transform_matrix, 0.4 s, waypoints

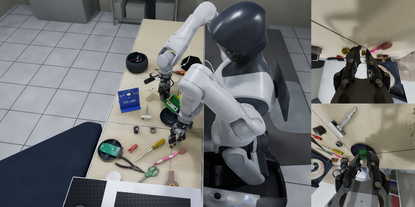R 373 -88 93, 2 32 -95, -46 -84 -29, 21. L 280 177 25, 27 45 -85, -84 55 3, 11. Camera 291 835 1122, 9 -64 -76, -99 -15 1
right matrix: 0.890 -0.457 0.016 0.373 -0.438 -0.842 0.316 -0.088 -0.131 -0.288 -0.948 0.093; gripper: 0.021
left matrix: -0.478 -0.837 0.265 0.280 -0.708 0.546 0.448 0.177 -0.520 0.027 -0.854 0.025; gripper: 0.011

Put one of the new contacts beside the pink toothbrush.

right matrix: 0.890 -0.457 0.015 0.374 -0.437 -0.842 0.316 -0.088 -0.132 -0.288 -0.949 0.093; gripper: 0.000
left matrix: -0.477 -0.838 0.264 0.281 -0.711 0.544 0.445 0.176 -0.517 0.024 -0.856 0.021; gripper: 0.000
